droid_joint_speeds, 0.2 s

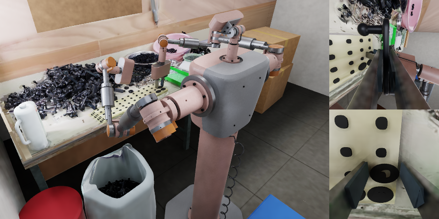R joints -6 90 12 -58 75 92 50, 548 -73 26, 11 4 -99, 12 -99 -2, 42. L joints -131 -91 112 -95 -62 82 -58, 583 61 140, 18 -88 -44, 12 -43 90, 6. Camera -487 752 740, 63 -53 -56, -64 -77 0

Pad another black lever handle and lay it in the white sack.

[0.01, 0.03, -0.01, 0.01, -0.01, 0.01, 0.01, 0.54, 0.00, 0.00, 0.00, 0.00, 0.00, 0.00, 0.00, 1.00]
